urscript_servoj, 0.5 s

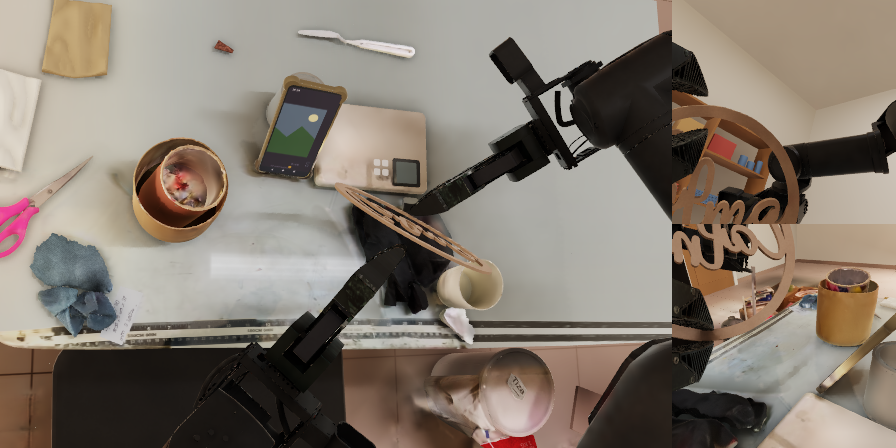R joints -34 -39 47 -75 -22 74 86, 287 -179 129, -44 74 -51, 25 -44 -86, 11. L joints 20 21 -51 -92 -81 3 61, 219 -74 274, 67 -54 50, 21 -51 -83, 32. Camera 150 200 866, 15 -34 -93, -5 -94 33
servoj([-0.5873, -0.6865, 0.8122, -1.3158, -0.3843, 1.2954, 1.5036]) # right
rq_move(225) # right
servoj([0.3463, 0.3657, -0.8950, -1.6123, -1.4145, 0.0584, 1.0699]) # left
rq_move(169) # left

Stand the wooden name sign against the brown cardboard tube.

rq_move(255) # right
servoj([0.3249, 0.3653, -0.9107, -1.6285, -1.3892, 0.0684, 1.0450]) # left
rq_move(197) # left
